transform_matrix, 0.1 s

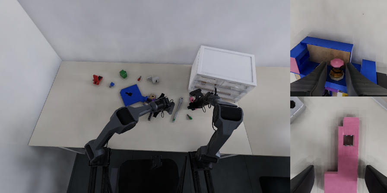R 350 -313 13, 22 11 -97, 41 -91 -1, 65. L 326 -42 38, 32 15 -93, -91 33 -26, 23. Camera -93 13 992, 46 2 -89, 3 -100 -1
right matrix: 0.886 0.405 0.225 0.350 0.390 -0.914 0.112 -0.313 0.251 -0.011 -0.968 0.013; gripper: 0.065
left matrix: -0.273 -0.906 0.325 0.326 -0.931 0.333 0.147 -0.042 -0.241 -0.263 -0.934 0.038; gripper: 0.023

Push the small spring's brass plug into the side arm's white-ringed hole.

right matrix: 0.883 0.407 0.232 0.351 0.391 -0.913 0.112 -0.313 0.257 -0.008 -0.966 0.013; gripper: 0.030
left matrix: -0.272 -0.906 0.325 0.326 -0.931 0.333 0.147 -0.042 -0.241 -0.263 -0.934 0.039
